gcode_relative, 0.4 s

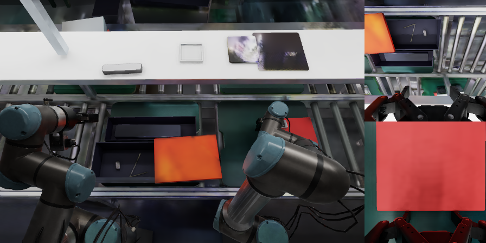R 468 -375 8, 0 0 -100, -100 -5 0, 86. L 369 361 440, 49 -1 -87, 0 100 -1, 88. Camera -6 0 1153, 45 2 -89, 1 -100 -2

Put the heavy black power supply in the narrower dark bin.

T1 G91 G1 X0.6 Y-18.4 Z-0.1
